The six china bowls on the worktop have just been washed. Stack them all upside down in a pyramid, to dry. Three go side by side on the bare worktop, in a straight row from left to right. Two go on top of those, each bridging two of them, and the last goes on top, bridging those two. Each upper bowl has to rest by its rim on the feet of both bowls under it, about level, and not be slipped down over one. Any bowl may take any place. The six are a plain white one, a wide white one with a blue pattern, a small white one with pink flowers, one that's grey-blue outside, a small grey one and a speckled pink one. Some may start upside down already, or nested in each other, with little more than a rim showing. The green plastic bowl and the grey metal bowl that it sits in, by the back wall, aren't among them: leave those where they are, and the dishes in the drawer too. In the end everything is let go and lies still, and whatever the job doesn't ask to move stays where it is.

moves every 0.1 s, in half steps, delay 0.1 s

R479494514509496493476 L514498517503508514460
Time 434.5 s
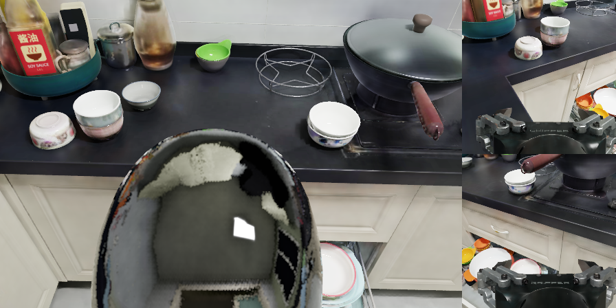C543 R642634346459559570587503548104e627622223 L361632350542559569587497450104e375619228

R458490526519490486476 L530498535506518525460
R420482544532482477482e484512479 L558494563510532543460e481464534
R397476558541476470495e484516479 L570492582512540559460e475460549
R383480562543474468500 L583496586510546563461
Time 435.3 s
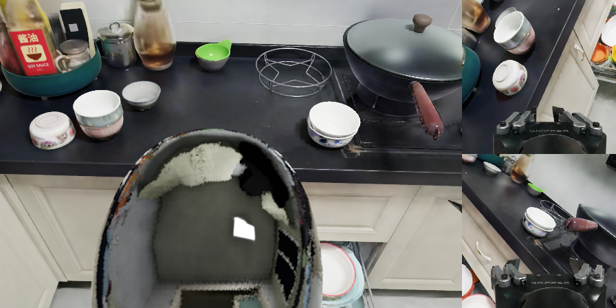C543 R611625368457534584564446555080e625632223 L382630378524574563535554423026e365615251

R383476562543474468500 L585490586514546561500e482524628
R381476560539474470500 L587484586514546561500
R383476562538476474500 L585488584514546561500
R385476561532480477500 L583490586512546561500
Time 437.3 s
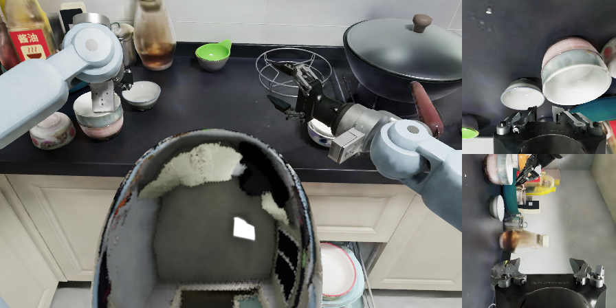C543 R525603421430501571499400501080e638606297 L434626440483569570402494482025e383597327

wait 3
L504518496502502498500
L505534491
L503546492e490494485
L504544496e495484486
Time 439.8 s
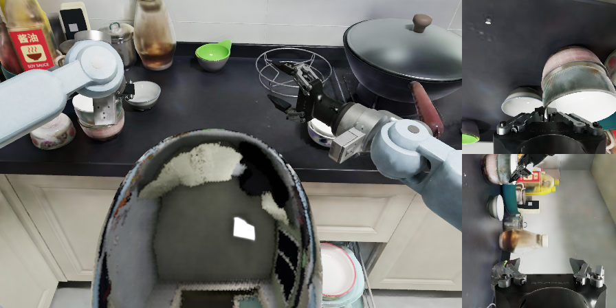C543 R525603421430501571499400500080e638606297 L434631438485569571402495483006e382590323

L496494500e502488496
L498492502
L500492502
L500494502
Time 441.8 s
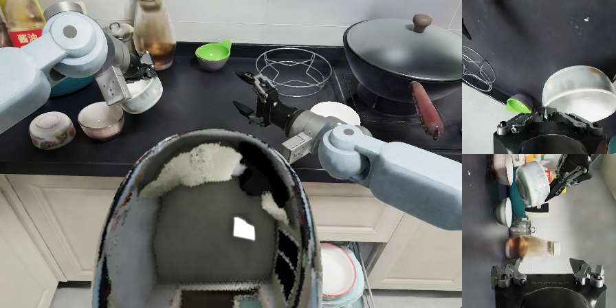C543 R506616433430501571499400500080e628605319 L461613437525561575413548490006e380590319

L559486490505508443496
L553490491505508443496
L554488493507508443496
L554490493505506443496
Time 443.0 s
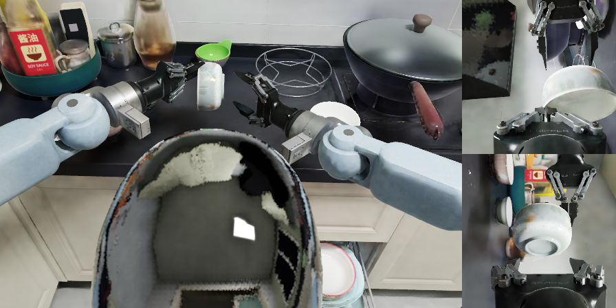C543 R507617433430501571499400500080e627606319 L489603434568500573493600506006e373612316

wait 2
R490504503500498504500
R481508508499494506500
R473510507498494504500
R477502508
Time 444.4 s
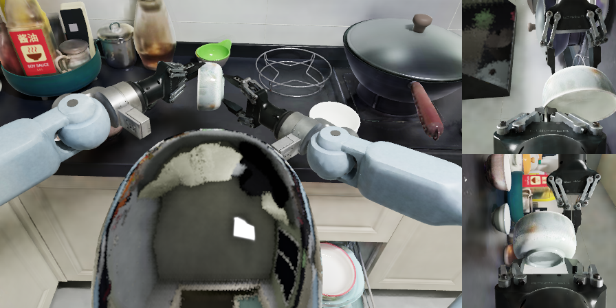C543 R500618434428498569502400500065e624606324 L489603434568500573494600506006e373612316

R498500500500500500460
R498500500500500500460
hold
L500500498500500500527
L498500498500500500527
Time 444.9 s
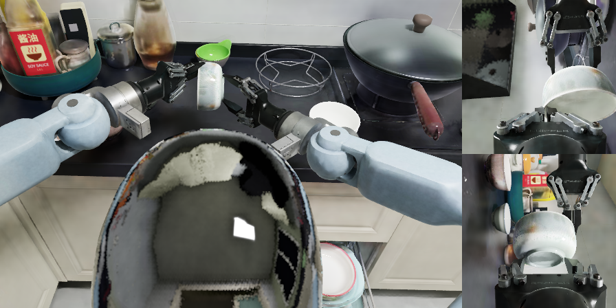C543 R500618434428499570502400500065e624606324 L489603434568500573494600506008e373612316

L478500500500500500521
L454502502500498500506
R498500500503496490490 L426510507499496514500
R498504498506494479490 L414518506499498528500
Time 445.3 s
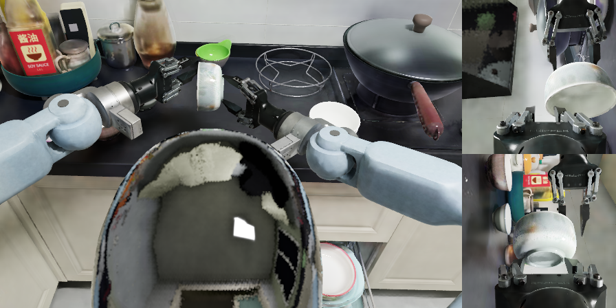C543 R500619434428500569501400500065e624606324 L484603433569501572492599506031e371612313

R500504502510492463490 L411532511499496550500
R498510500513490450490 L415550514499496570500
R500504502515490448490 L423550512500496578500
R500508502515490446490 L421550514500496578500
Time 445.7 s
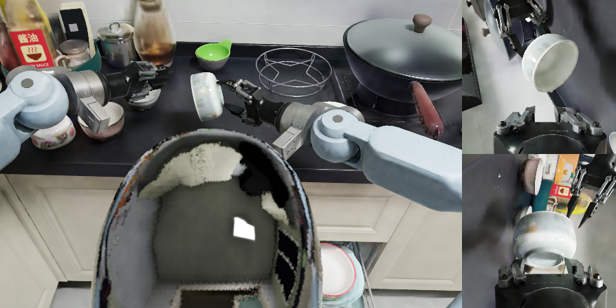C543 R499622433425517564471405492065e623599324 L468612433562530572452588506031e370608308

R500508504515490446490 L427550509500498578500
R498506502515488446490 L423552512500496578500
R500506502515488446490 L427550509500498578500
R500506504515490446490 L428552507498498579500
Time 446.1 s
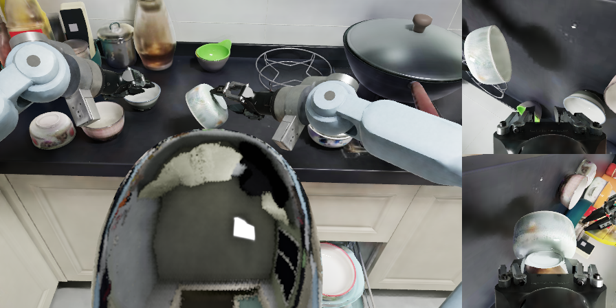C543 R498625432432541560437425479065e618589326 L453622435535559573411546505031e373600312

R500510504515490446490 L430552507497498577500
R498514502515490446490 L432550507499498574500
R498518502515490448490 L452540503499498552500
R496522500515488446490 L470528501497498534500
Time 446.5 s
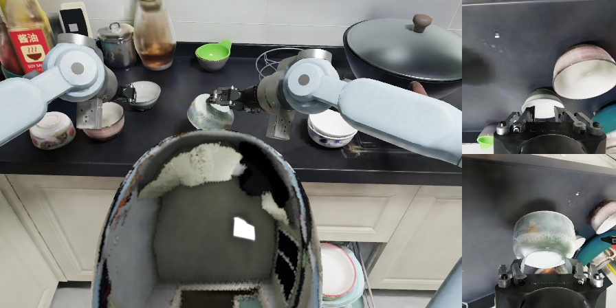C543 R497629432447559561416458467064e609578329 L440632436499569573400494505031e378594318

R498524500513490448490 L480512502500498516500e510474501
R498522500513490450490 L492506501e505474491
R500516502509494465490 L490500501
R500508502506496479490 L494502501
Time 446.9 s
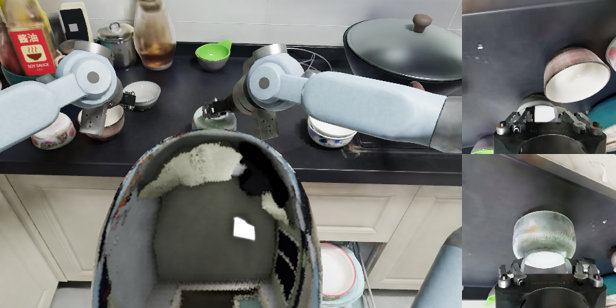C543 R495634431465570563410493457064e597569332 L437634436492569572401484505031e380590319

R505500506503500490490 L496502500
R505498506 L494502503e504488498
R505496506 L496500502e504488498
R505496506
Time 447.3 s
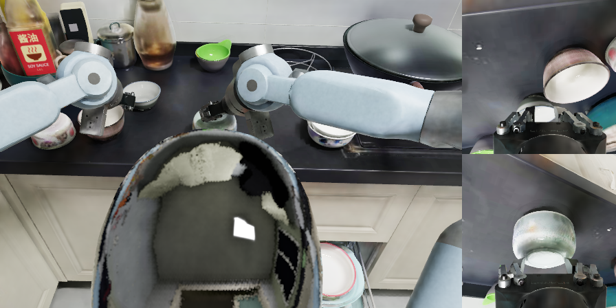C543 R495635431469571563410500456064e594567333 L437634436492569572402483504031e380589318

R504498504
R504498504 L496502500
R504498504 L496502500
R504498504
R504498504
R504498504
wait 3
R502510500 L498516496
R500520500502498500490 L497532494
R500530498 L497544494
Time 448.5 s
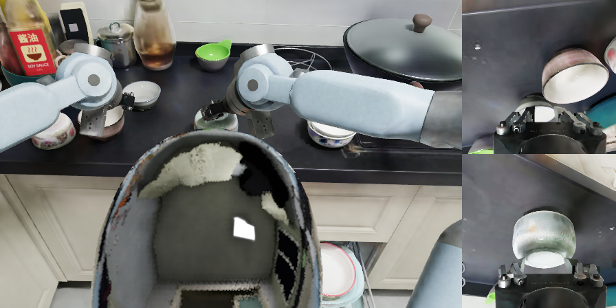C543 R496635432470570564410501457064e594568333 L436635436491568573401483503031e380588318

R497532494 L498544496e500496498
R495522494e494496501 L498532498e502488496
R495516494e492492499 L498516498
R496506496 L504504500
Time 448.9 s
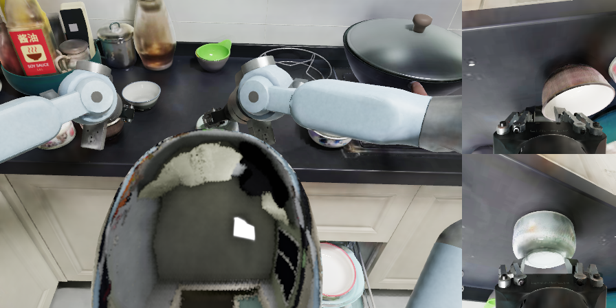C543 R496640432469570564410501456064e594569334 L435643435491569572401483503031e379589317

R494504497 L504502500
R494504497500498500516 L504502500500502502470
R494504497500498500516 L504504500500502502470
R496504496498498500514 L504504500500500500481
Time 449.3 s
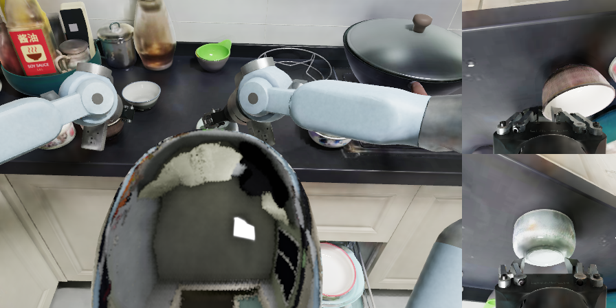C543 R496641432469570564410501456070e594568334 L435643435491568573402483504013e379589317

R495506494498500500505 L502504500e504488500
R496504496 Le504488500
R495504494 L502502498
R495484494 L502498498
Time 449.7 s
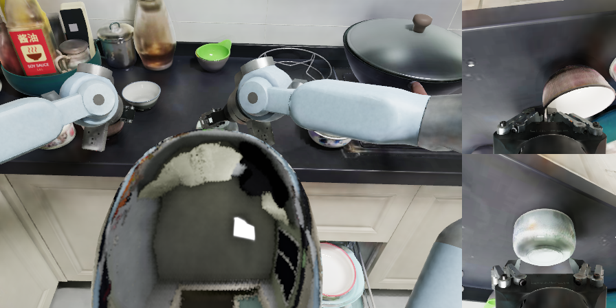C543 R496640432470570564410501456079e594568333 L435643436491568573402483503006e379587317

R495462494498498502500 L502492498
R504446500495506527500 L508466497500502496496
R514446501489512551500 L510442501499502492496
R524458502484514564500 L537432504505502471496e496482478
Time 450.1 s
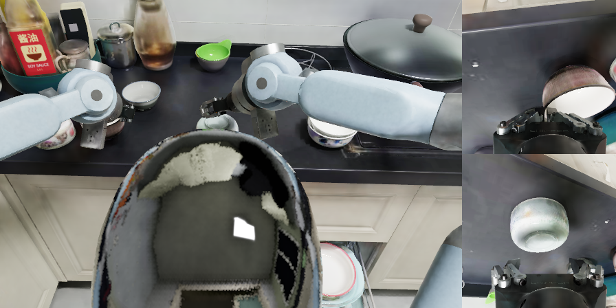C543 R497632432462567563410488459079e599569330 L436641434493570571401485504006e379587316

R518468494482514568500 L560438502507502451496e485498473
R516476494482516568500 L564446498505502445496
R511480493482514568500 L564446498505504443496
R507484493482514568500 L566446498507504443496
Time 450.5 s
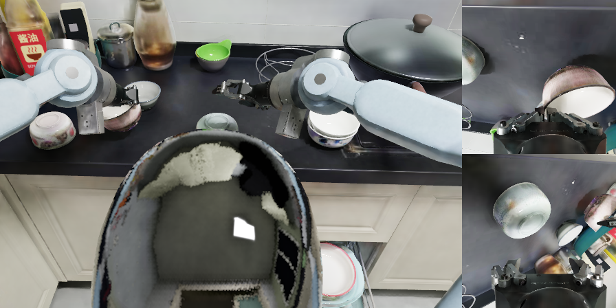C543 R502623433440549563424441473079e615582324 L448630434518566573402519506006e377587311

R508486495482514568500 L564452498505502443496
R505488491482514568500 L570452495505504443496
R507490493482514568500 L568452495505506443496
R503490492484512564500 L568452493505506443496
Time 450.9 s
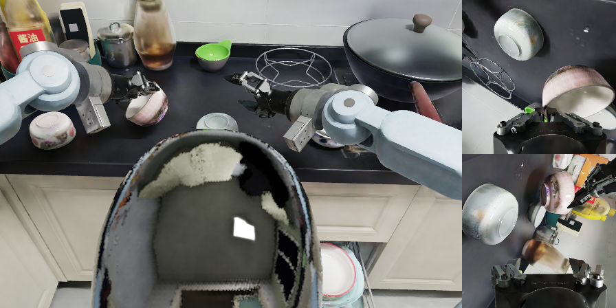C543 R505618433429522567461408489079e625595320 L462620434545550574419558510006e373593308

R505492493484512560500 L568454493503504443496
R501496492488508541500 L570454493503504443496
R497502492492504525500 L568454493505504443496
R495498494497502512500e502520502 L565458492505504445496
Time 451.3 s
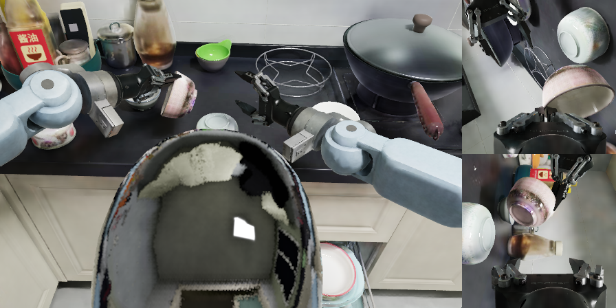C543 R507616433430502571496400499079e628604318 L476611433563525574451586513006e371599309

R496504496e502514500 L562462492503506449496
R496504496 L548472493503506466496
R496504496 L532482495502502478496
R496504496 L516486496501500488496
